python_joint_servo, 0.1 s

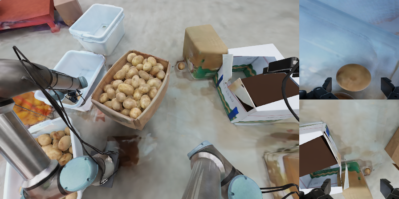R joints 44 -126 110 -94 -70 -41, 377 -367 604, 47 2 -88, 1 100 3, 88. L joints 117 -44 103 -149 -90 -78, 480 698 53, 0 0 -100, -96 -26 0, 88. Camera 82 17 933, 44 8 -90, 11 -99 -4
right.servo_j([0.773, -2.195, 1.924, -1.640, -1.213, -0.711])
right.gripper.move(0.088)
left.servo_j([2.040, -0.776, 1.805, -2.602, -1.571, -1.365])
left.gripper.move(0.088)

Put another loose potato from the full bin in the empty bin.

left.servo_j([2.039, -0.955, 1.805, -2.424, -1.570, -1.367])
